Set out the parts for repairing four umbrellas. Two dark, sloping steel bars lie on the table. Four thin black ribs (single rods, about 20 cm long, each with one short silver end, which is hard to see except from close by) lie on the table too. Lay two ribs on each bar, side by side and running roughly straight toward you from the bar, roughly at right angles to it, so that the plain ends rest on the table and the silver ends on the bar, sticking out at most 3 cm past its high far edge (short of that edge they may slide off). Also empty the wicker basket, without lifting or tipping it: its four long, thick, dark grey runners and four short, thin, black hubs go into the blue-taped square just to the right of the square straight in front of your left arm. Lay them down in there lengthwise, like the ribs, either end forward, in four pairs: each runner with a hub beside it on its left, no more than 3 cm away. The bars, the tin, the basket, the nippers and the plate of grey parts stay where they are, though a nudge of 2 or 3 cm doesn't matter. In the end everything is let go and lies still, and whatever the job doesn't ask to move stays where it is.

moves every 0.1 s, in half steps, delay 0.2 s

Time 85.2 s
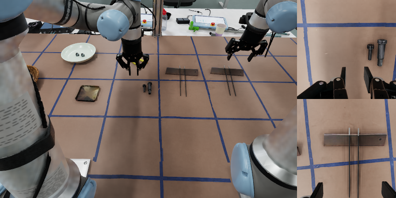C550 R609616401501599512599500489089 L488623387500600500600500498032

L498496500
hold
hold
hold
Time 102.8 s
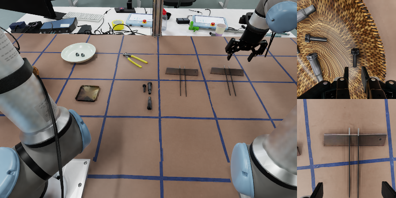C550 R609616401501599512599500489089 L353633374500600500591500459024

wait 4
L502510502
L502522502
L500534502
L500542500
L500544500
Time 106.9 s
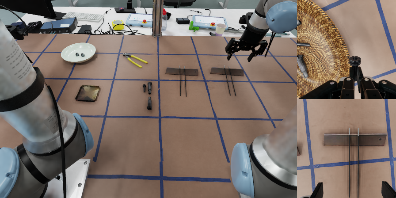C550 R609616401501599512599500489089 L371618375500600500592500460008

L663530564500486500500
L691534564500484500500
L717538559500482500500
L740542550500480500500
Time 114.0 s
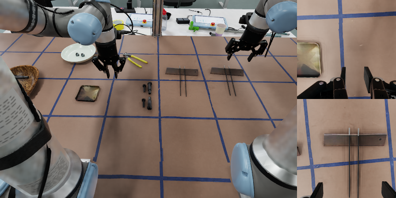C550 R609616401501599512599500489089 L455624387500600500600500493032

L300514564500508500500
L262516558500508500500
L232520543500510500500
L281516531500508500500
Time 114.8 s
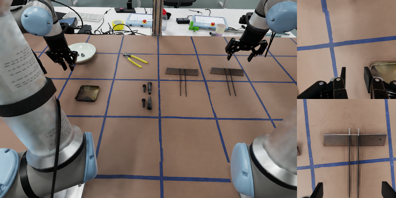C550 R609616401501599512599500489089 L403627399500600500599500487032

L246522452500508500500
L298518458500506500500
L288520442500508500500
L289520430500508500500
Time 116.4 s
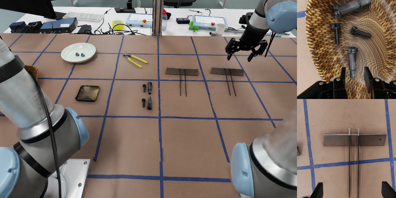C550 R609616401501599512599500489089 L333633380500600500598500478032

hold
L500514500
L500524500
L498536500500498500500
L500544498
L500542498500496500500
L500544498
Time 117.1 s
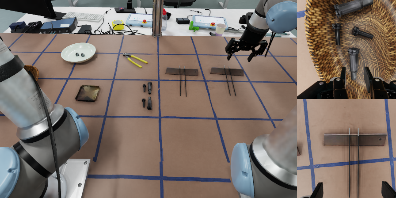C550 R609616401501599512599500489089 L332637380500600500598500479032

L500546498
L502548498
L502546498
L502538498
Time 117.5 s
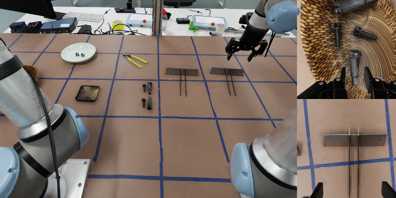C550 R609616401501599512599500489089 L332641380500600500598501480032

L502528498
L502520498498500498467
L502512498498500498467
L502508500498500498467
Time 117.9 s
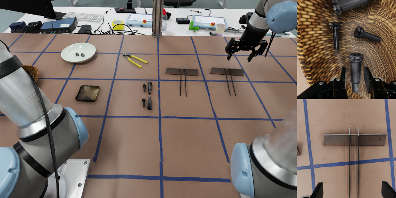C550 R609616401501599512599500489089 L332646380500600500598500480032

hold
L502454500500500500482
L502406500500500500483
L524366501500500500483
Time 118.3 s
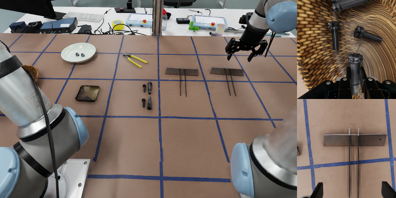C550 R609616401501599512599500489089 L332646380500600500598499480017

L546340504
L584344505
L576382505
L596392504
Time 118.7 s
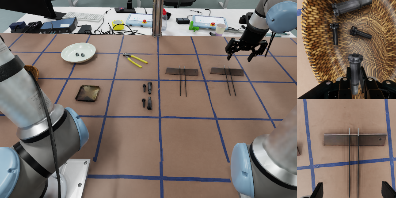C550 R609616401501599512599500489089 L335631380501600499598499480017

L574426503
L556450502
L534472501
L520486499
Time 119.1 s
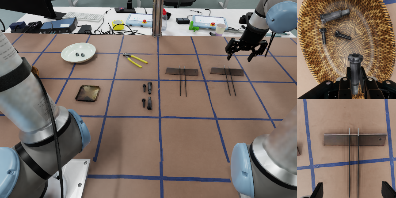C550 R609616401501599512599500489089 L346618381500600499598499480017

L508494500
hold
L496504500
L494506500
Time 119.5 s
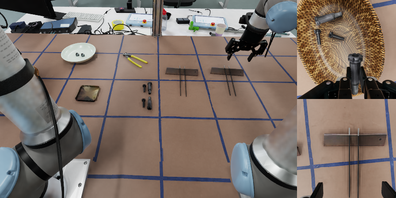C550 R609616401501599512599500489089 L348616381500600499598500480017

L494506500
L494506500
L496504498
L498502500
L498500500
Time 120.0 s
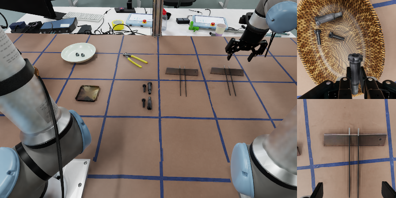C550 R609616401501599512599500489089 L348617381500600500598500480017

L500500500
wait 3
L508500506
L531504521500498500490
L566510543
L609518568502494500490
L658528588502494500490
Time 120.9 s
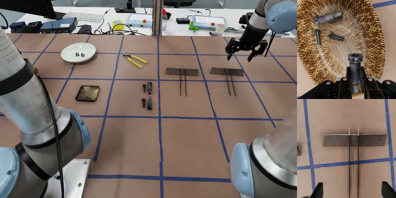C550 R609616401501599512599500489089 L349617382500600500598500480017

L706536602500492500490
L750542606500490500490
L705534582500492500490
L733538575500490500490
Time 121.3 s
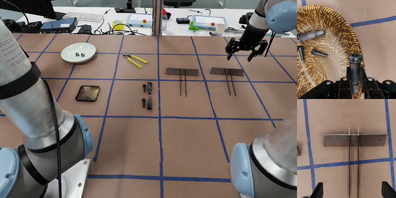C550 R609616401501599512599500489089 L373621395500600500599500483017

L763542564500490500490
L714534545500492500490
L752540534500490500490
L777542517500490500490
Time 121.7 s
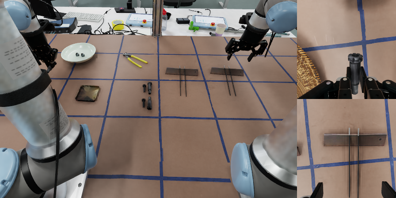C550 R609616401501599512599500489089 L398625402500600500599500487017

L726536507500492500490
L754538490500492500490
L767542471500490500490
L713534471500492500490
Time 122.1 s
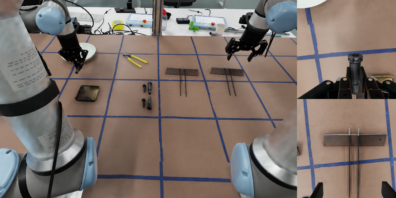C550 R609616401501599512599500489089 L427629405500600500600500491017

L726536455500492500490
L726536441498492500490
L727536427498492500490
L715534421498492500490
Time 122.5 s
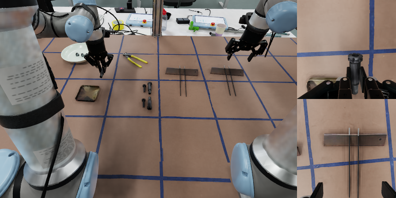C550 R609616401501599512599500489089 L455634401500600500600500494017

L681530425500492500490
L636524439
L586516457
L549510472
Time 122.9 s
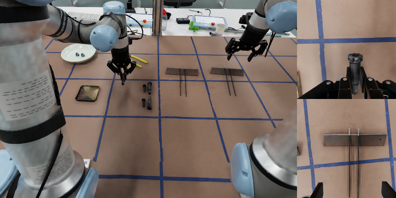C550 R609616401501599512599500489089 L480637393500600500600500497017

L525506485
L512504492
L506504496
L504502498
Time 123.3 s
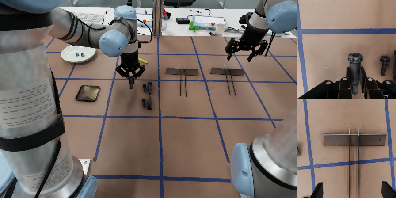C550 R609616401501599512599500489089 L485638389500600500600500498017

hold
hold
hold
hold
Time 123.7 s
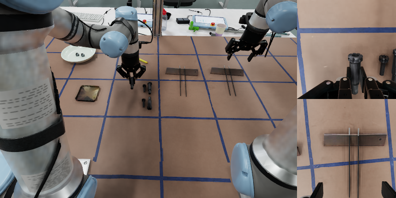C550 R609616401501599512599500489089 L486639389500600500600500498017

hold
L498512500
L498524500
L498536500
L500542500
L500544500
L500536500
L498528500
